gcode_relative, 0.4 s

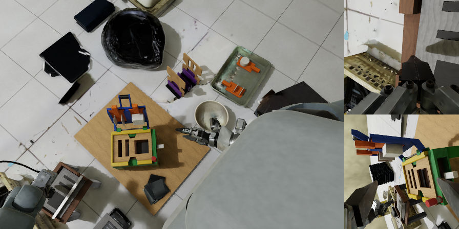R 243 -136 303, 83 38 -40, -37 -17 -91, 78. L 524 381 190, 33 7 -94, -90 -27 -34, 0. Camera 123 51 1200, 21 -23 -95, -75 -67 0

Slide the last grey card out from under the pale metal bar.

T1 G91 G1 X0.0 Y0.0 Z0.0 A0.0 B0.0 C0.0 S78.0
T2 G91 G1 X12.2 Y-0.4 Z-3.8 A1.0 B-0.2 C-3.0 S0.0
